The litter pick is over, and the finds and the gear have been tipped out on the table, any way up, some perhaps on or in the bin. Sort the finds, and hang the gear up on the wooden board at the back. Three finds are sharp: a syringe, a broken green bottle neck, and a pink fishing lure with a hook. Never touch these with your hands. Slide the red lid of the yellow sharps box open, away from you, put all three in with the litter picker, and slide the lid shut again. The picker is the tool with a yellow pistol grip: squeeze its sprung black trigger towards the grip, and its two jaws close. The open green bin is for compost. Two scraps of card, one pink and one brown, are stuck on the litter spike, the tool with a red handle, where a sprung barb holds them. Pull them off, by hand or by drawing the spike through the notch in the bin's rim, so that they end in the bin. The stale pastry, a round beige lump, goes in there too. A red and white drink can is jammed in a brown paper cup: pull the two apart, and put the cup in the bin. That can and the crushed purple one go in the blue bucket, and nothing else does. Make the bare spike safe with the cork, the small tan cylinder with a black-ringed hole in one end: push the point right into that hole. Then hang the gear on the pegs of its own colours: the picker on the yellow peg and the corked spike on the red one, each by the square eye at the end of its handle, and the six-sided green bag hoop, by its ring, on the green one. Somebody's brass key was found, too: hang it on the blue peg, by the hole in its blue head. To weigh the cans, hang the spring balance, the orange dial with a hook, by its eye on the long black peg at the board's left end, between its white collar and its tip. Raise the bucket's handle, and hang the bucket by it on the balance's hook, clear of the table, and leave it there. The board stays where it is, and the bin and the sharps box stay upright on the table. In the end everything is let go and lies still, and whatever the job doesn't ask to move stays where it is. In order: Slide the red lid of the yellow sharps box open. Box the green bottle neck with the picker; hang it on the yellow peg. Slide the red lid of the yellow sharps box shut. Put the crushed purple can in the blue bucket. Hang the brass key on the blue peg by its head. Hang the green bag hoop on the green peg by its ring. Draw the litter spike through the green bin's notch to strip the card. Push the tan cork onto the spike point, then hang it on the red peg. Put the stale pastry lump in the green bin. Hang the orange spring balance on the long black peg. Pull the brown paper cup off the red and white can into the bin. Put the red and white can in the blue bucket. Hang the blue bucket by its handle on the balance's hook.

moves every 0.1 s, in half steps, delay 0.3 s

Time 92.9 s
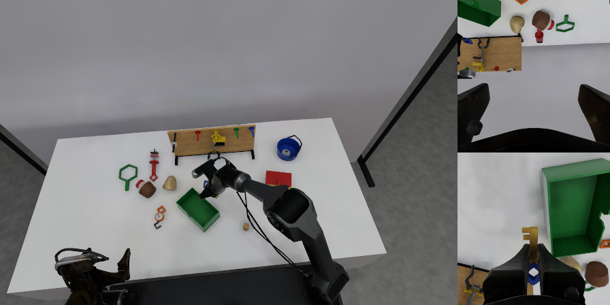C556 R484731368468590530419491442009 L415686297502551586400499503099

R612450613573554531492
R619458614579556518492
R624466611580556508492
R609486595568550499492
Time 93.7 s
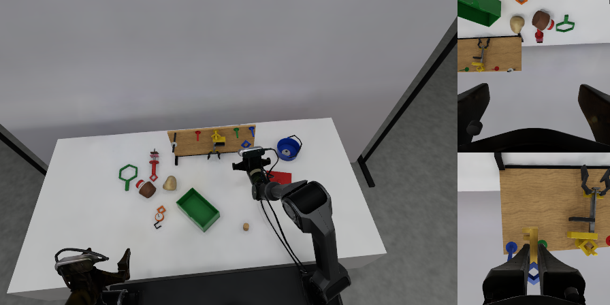C556 R517719402485529594401497485009 L415686297502551586400499503099

R510506519506506499492
R507508509
R508508505
R508508503
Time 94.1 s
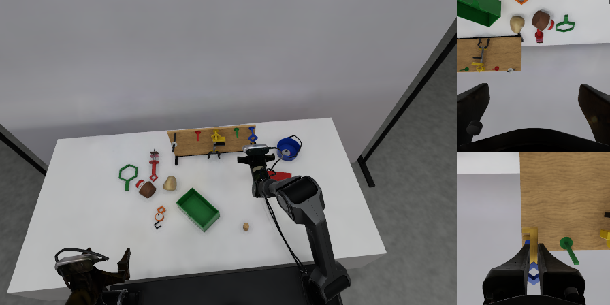C556 R520719409490521597400498490009 L415686297502551586400499503099

R508506501
R508506501
R508508501
R506506501
R504504500
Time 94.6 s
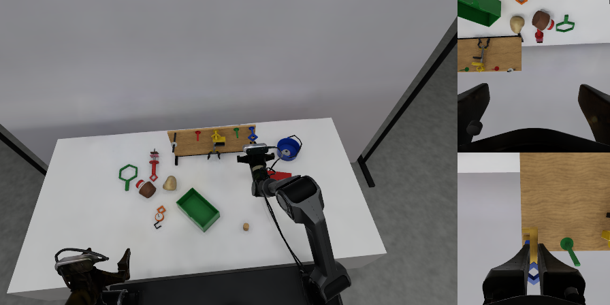C556 R520719409491520597400499491009 L415686297502551586400499503099

hold
hold
hold
R498500502
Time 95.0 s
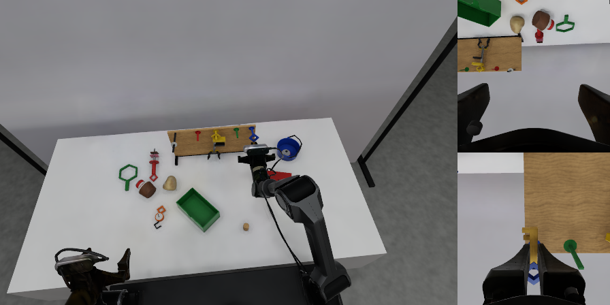C556 R521720409492520598400499492009 L415686297502551586400499503099

R498500504
R497502506
R497502508
R499504510
R499506510
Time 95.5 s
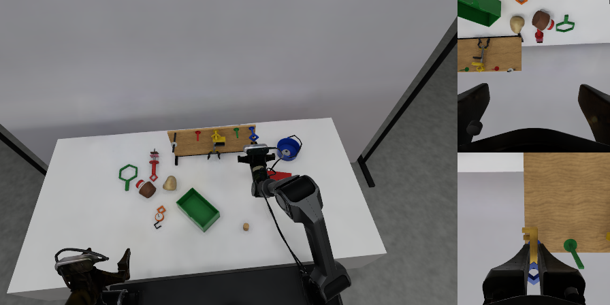C556 R521720410492519598400499492009 L415686297502551586400499503099

R501508514
R500510516
R500512522
R498514524
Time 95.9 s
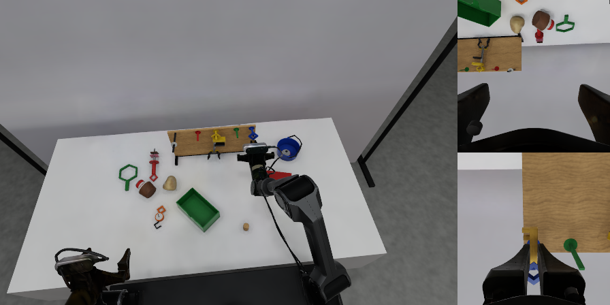C556 R521719411492518598400499492009 L415686297502551586400499503099

R497514526
R498514524
R496512518
R497512510
